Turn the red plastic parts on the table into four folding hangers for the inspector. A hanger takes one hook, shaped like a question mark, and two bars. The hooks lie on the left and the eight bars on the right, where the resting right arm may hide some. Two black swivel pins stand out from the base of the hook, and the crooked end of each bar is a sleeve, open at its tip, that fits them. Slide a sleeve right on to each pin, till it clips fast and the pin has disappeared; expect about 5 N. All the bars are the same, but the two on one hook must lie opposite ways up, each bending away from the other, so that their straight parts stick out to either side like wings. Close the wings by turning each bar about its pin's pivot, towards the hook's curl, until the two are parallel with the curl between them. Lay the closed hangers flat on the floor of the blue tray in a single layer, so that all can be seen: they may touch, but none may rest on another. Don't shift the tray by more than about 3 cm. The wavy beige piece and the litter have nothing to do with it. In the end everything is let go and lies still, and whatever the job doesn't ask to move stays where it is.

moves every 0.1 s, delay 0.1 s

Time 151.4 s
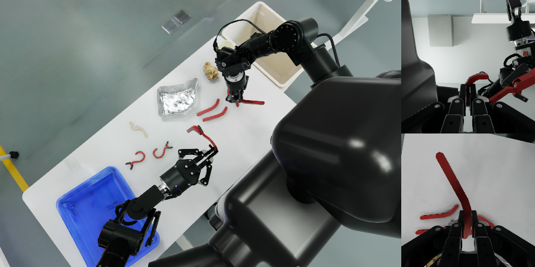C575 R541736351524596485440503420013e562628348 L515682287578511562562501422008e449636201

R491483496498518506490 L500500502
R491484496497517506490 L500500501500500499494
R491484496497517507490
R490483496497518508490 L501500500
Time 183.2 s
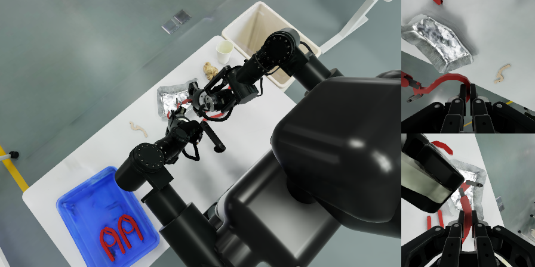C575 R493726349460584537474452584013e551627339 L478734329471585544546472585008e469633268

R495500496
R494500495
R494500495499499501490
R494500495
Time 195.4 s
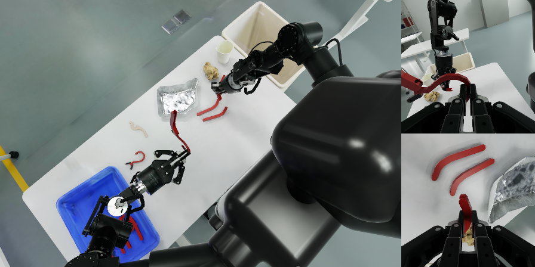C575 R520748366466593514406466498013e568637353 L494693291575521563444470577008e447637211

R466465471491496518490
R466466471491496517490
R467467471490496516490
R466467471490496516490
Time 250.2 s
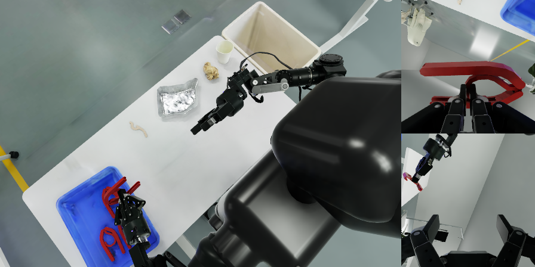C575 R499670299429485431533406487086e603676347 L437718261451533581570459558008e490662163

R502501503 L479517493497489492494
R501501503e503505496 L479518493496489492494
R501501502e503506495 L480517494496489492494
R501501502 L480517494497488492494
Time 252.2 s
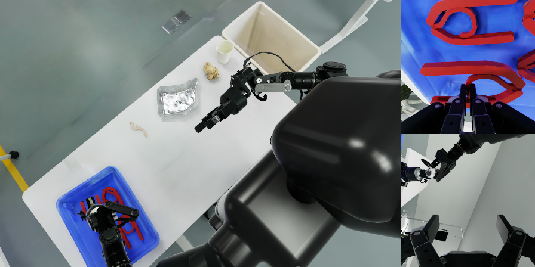C575 R502670301429485431533406487086e607680343 L397761244455589501459478588007e458671201

R501501502 L486512505497490494495
R501501502 L488509508499493496495
R500501502 L496508505500496497495
R500501502 L499508505
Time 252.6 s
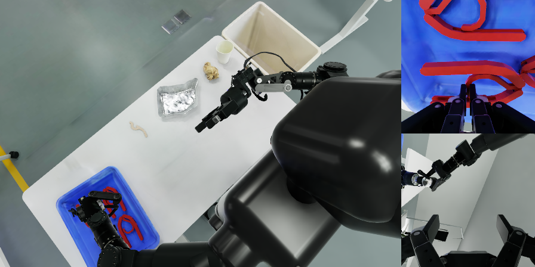C575 R502671301429485431533406487086e607680343 L393766244462592493447485584007e454671215

R501501502 L500510502500499499495
R501501502 L501509501e500501516
Re501504496 L500507503e500500514
Re501504496 L497504503
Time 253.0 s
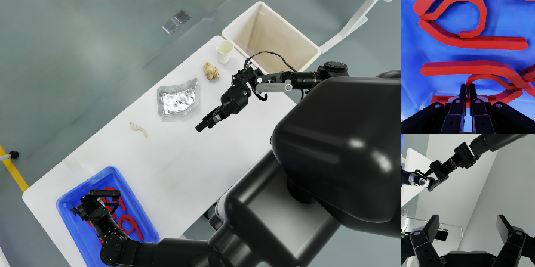C575 R503671301429486431533407486086e607680343 L393770244463593492446485583007e455672220

L500506502
R501501500 L501505501
L500504501
L499505501
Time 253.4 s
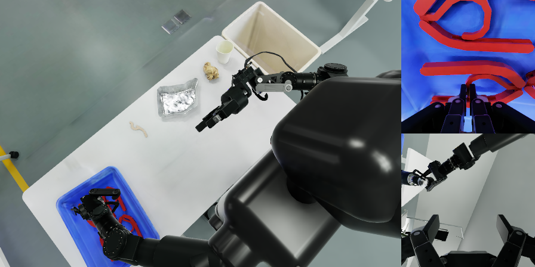C575 R503671301429486431532406486086e607681342 L393772245463593493446485583007e456674223

R501500501 L500506501
L501504501
L501502501
hold
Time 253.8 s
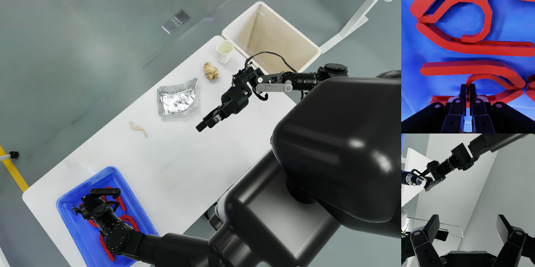C575 R503671301429486431532406486086e608681342 L393773245463593493446485583007e457675225

hold
hold
L499499500500500500514
L500499500500500500514
L500491500500500500510
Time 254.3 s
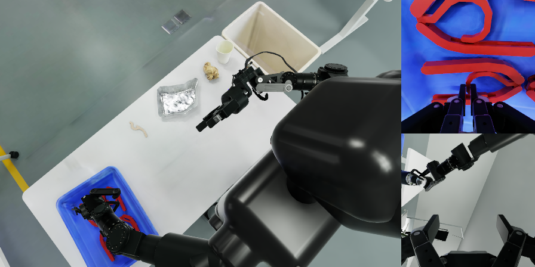C575 R503671301429485431533406486086e608681342 L393773245463593493446485583018e456674223

L499483499
L496480496501505502500
L495480495502509503500
L489476487503512505512
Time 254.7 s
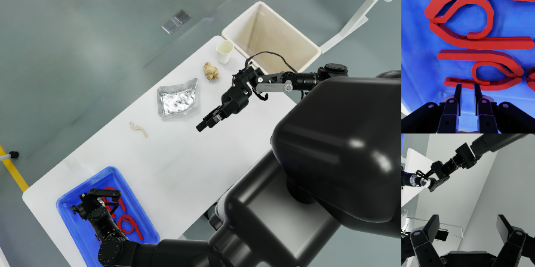C575 R503671301429485431533406486086e608681342 L393766246461592498453483587019e453668215

L483472484503513506512e491470469
L479471474503514505507e493468471
L473466475505515506500
L478469468503513507500
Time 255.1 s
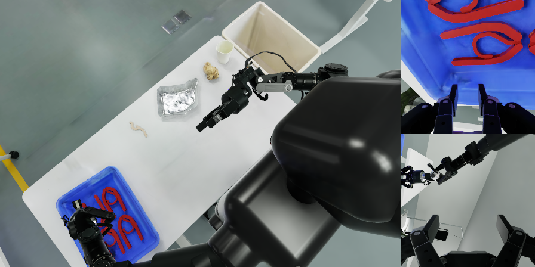C575 R503671302429486431533406486086e608681342 L387757241456589512473475593030e451659204

L487476467502512506500
L494486476502509504500
L498493484501506502500
L502498494500504500500
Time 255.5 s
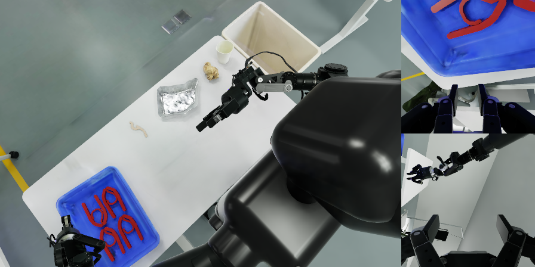C575 R503671302429486431532406486086e608681342 L383748231453585524492469595030e452652195

L500499497
hold
hold
hold
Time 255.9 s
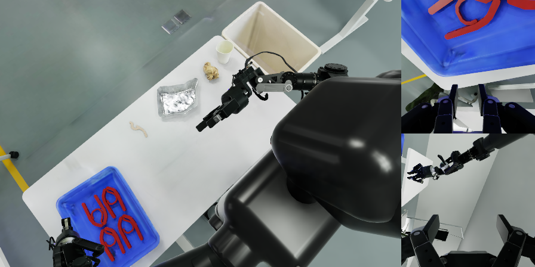C575 R503671302429486431532406486086e608681342 L382748230453585524493469595030e452652195

hold
hold
hold
hold
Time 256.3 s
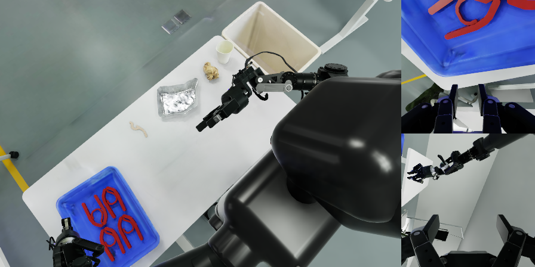C575 R503671302429486431532406486086e608681342 L383748230453585524493469595030e452652195

hold
hold
hold
hold
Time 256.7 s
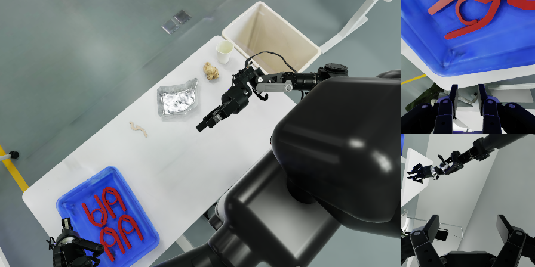C575 R503671302429486431532406486086e608681342 L383748230453585524493469595030e452652195

hold
hold
hold
hold
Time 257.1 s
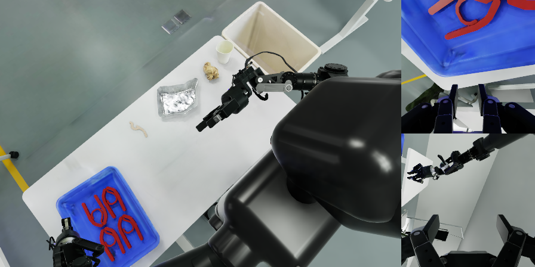C575 R503671302429486431532406486086e608681342 L383748230453585524493469595030e452652195

done
